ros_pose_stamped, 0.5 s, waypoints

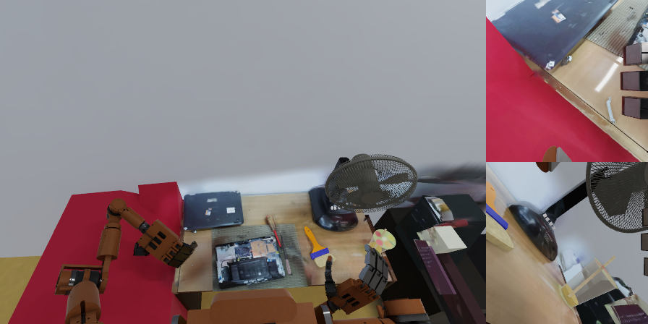R 322 -430 129, 93 0 -36, 2 100 5, 114, tips -129 -30 147, -226 -162 112, -204 -195 108, -177 -221 95. L 446 369 101, 59 20 -78, 17 -98 -12, 95, tips -133 47 138, -187 154 123, -163 184 121, -135 208 109. Camera -61 17 1226, 67 -3 -74, -6 -100 -1
right_pose: {position: {x: 0.3219, y: -0.4297, z: 0.1290}, orientation: {x: 0.020, y: 0.823, z: 0.015, w: 0.567}}
right_gripper: {position: 0.1140}
right_thumb: {thumb_x: -0.1289, thumb_y: -0.0300, thumb_z: 0.1473}
right_index: {index_x: -0.2256, index_y: -0.1619, index_z: 0.1117}
right_middle: {middle_x: -0.2039, middle_y: -0.1950, middle_z: 0.1081}
right_ring: {ring_x: -0.1766, ring_y: -0.2213, ring_z: 0.0948}
left_pose: {position: {x: 0.4462, y: 0.3687, z: 0.1005}, orientation: {x: -0.943, y: -0.060, z: -0.317, w: 0.085}}
left_gripper: {position: 0.0953}
left_thumb: {thumb_x: -0.1331, thumb_y: 0.0472, thumb_z: 0.1378}
left_index: {index_x: -0.1873, index_y: 0.1545, index_z: 0.1228}
left_middle: {middle_x: -0.1628, middle_y: 0.1841, middle_z: 0.1214}
left_ring: {ring_x: -0.1350, ring_y: 0.2083, ring_z: 0.1095}

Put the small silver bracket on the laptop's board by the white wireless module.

right_pose: {position: {x: 0.3219, y: -0.4317, z: 0.1288}, orientation: {x: 0.020, y: 0.824, z: 0.015, w: 0.567}}
right_index: {index_x: -0.2252, index_y: -0.1617, index_z: 0.1120}
right_middle: {middle_x: -0.2029, middle_y: -0.1944, middle_z: 0.1089}
left_pose: {position: {x: 0.4556, y: 0.3581, z: 0.0945}, orientation: {x: -0.948, y: -0.070, z: -0.295, w: 0.092}}
left_gripper: {position: 0.0904}
left_thumb: {thumb_x: -0.1327, thumb_y: 0.0468, thumb_z: 0.1381}
left_index: {index_x: -0.1821, index_y: 0.1501, index_z: 0.1248}
left_middle: {middle_x: -0.1582, middle_y: 0.1799, middle_z: 0.1233}
left_ring: {ring_x: -0.1298, ring_y: 0.2033, ring_z: 0.1119}
